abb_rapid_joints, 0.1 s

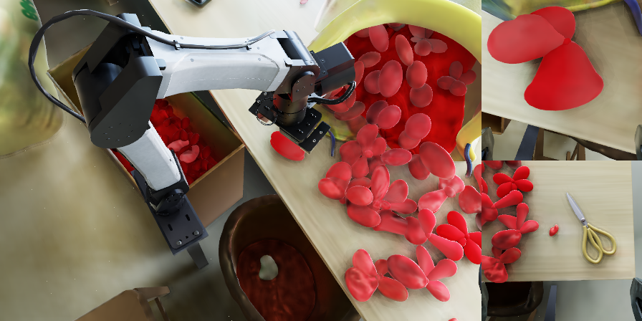R joints -12 76 98 -84 -6 -11, 273 -270 313, 47 1 -88, 1 -100 0, 98. L joints -7 85 61 -57 -4 -26, 278 207 101, 15 6 -99, 32 -95 -1, 98. Camera 6 -60 753, 22 36 -91, 86 -51 0
T_ROB_R: MoveAbsJ [-11.9,76.3,97.6,-83.9,-6.0,-11.3], vmax, fine, tool0;
T_ROB_R: g_MoveTo 98.2;
T_ROB_L: MoveAbsJ [-7.5,85.0,60.5,-57.5,-4.3,-26.0], vmax, fine, tool0;
T_ROB_L: g_MoveTo 97.7;

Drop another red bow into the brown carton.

T_ROB_L: MoveAbsJ [-7.4,86.6,57.3,-52.6,-4.4,-26.8], vmax, fine, tool0;
T_ROB_L: g_MoveTo 98.1;
